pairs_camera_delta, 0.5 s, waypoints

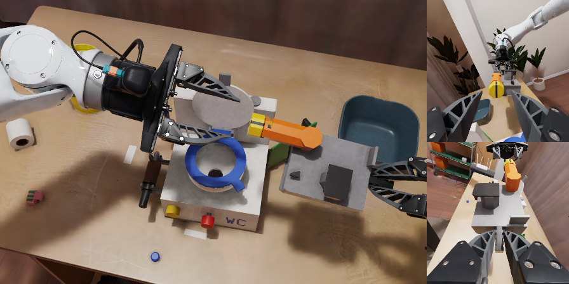R 228 57 632, -73 -8 68, 26 -95 17, 12. L 15 -35 609, 97 26 0, -26 95 -17, 51. Camera 809, 0 -51 -86

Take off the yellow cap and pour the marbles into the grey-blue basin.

R: position x=-1 y=+1 z=+0 rotation rx=+0.3 ry=+0.2 rz=+0.1 grip=-12 | L: position x=-1 y=+1 z=-1 rotation rx=+0.3 ry=-0.5 rz=+0.0 grip=-1
